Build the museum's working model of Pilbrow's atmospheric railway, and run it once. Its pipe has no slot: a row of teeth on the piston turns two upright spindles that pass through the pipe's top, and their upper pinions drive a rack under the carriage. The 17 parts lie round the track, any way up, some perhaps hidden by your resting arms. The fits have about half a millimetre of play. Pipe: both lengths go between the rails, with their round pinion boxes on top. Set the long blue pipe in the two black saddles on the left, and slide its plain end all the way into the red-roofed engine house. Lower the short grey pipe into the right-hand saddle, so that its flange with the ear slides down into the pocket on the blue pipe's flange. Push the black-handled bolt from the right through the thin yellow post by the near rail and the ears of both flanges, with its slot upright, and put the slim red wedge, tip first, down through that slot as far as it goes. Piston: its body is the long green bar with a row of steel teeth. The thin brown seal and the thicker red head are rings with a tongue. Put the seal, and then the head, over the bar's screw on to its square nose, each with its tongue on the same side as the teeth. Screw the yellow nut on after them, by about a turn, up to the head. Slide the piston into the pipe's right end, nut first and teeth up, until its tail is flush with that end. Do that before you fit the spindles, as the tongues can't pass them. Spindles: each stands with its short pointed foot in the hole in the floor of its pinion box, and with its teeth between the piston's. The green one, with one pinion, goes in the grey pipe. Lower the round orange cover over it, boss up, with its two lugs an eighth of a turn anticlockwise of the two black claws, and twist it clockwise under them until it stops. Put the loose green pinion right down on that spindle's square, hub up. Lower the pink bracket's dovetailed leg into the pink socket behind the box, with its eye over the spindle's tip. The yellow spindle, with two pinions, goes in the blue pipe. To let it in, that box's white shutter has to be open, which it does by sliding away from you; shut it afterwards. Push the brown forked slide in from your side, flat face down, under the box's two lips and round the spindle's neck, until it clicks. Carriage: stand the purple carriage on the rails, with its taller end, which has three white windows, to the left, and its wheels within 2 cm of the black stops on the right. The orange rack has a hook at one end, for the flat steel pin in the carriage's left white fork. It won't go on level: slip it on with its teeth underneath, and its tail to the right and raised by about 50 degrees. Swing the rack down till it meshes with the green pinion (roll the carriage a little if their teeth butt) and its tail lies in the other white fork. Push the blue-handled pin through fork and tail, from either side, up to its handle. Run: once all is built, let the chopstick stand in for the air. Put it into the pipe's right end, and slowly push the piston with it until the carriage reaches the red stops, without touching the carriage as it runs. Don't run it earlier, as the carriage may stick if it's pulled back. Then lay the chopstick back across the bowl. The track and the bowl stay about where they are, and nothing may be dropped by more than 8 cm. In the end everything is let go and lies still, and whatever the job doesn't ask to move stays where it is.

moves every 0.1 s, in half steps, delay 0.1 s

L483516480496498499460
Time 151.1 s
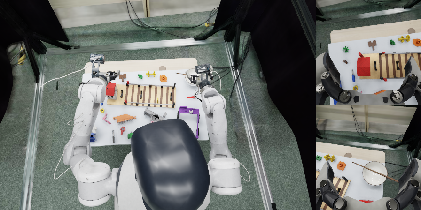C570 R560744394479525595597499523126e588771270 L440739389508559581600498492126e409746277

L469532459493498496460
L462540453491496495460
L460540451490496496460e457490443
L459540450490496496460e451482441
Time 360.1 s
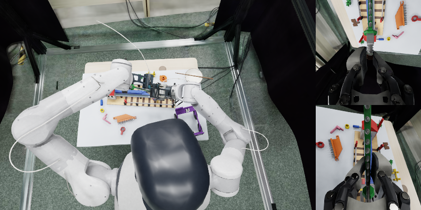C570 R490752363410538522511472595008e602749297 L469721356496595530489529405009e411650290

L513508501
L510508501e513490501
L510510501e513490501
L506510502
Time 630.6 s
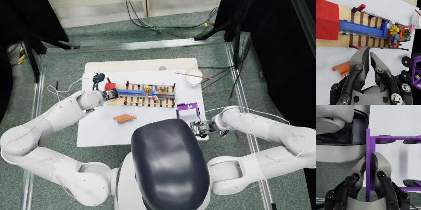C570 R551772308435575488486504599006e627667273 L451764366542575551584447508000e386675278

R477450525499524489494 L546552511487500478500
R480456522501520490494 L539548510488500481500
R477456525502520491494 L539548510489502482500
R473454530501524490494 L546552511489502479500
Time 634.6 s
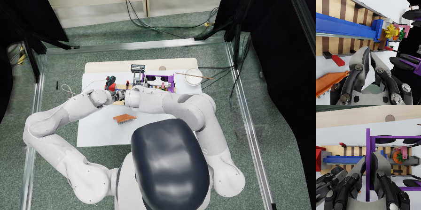C570 R485757380504569572600500495006e538665305 L467781370561567542568429516000e395687294

R503538500
R500528500
R500518503
R500514503e506518514
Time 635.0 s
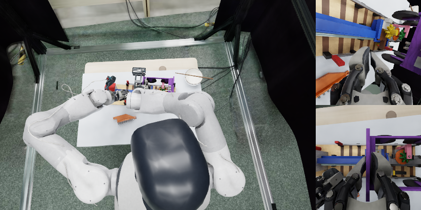C570 R486764380504570571600501494006e539670309 L467781370561567542568429516000e395687294

R500514503e509518516
R501514501
R499512501
R499510504
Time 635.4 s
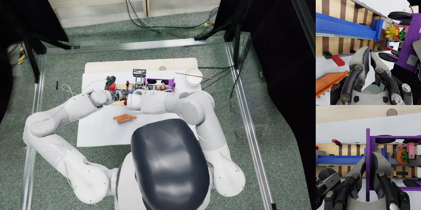C570 R486768380504570571600501494006e540673311 L467781370561567542568429516000e395687294

R500510506
R499504504
Re506508505
R497496503e506506505
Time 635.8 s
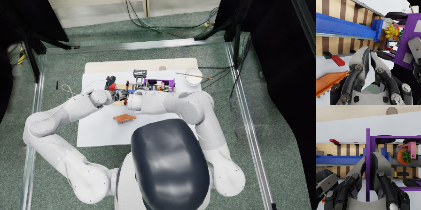C570 R486770380504570571600500494006e540675312 L467781370561567542568429516000e395687294

hold
R497496503
R499496501
R499496501
R497496503
R499496504
R500496503
R499498501
hold
R499498501
R499496501
R499496501
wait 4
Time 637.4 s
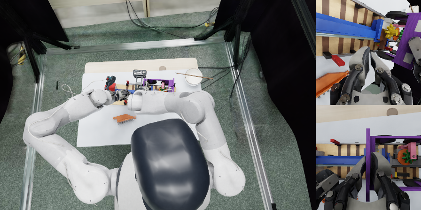C570 R486769380503569572600501494006e541675313 L467781370561567542568429516000e395687294

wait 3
R499504501
R499508501501500499494
R500512500
R500514500
R501514501
R500512503
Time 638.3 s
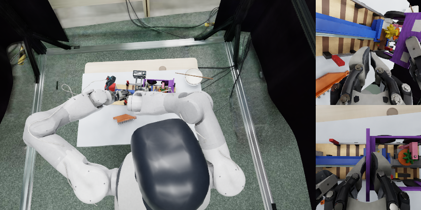C570 R486771380504569572600500494006e540677313 L467781370561567542568429516000e395687294

R499512501
R499510501
R500508497e506512508
R498504496e509510508
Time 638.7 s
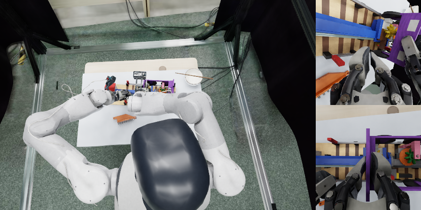C570 R486773380504569572600500494006e540678313 L467781370561567542568429516000e395687294

R500506497494502500494
R501506501494500500494
R500504503
hold
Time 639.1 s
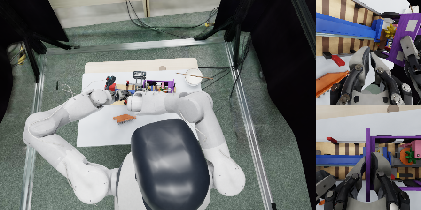C570 R486774380504570571600500494006e541679314 L467781370561567542568429516000e395687294

hold
hold
R501502501500500500514
R500502500500500500514
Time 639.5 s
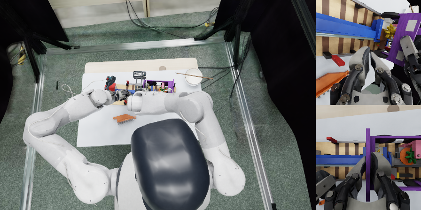C570 R486774380504570571600500494007e541679314 L467781370561567542568429516000e395687294

R500502500499500501511
hold
hold
hold
